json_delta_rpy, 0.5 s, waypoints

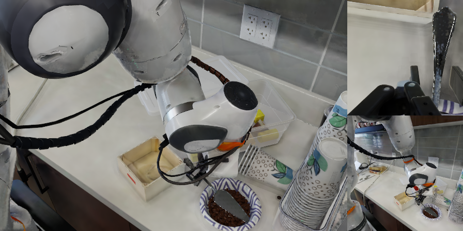R 431 -124 48, 3 23 -97, 99 -10 0, 36. Camera -32 -404 797, 56 45 -70, 63 -78 0

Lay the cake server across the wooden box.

{"arm": {"position": {"x": 2.0, "y": -0.5, "z": 1.0}, "rotation": {"roll": -1.2, "pitch": -0.2, "yaw": -0.4}}}
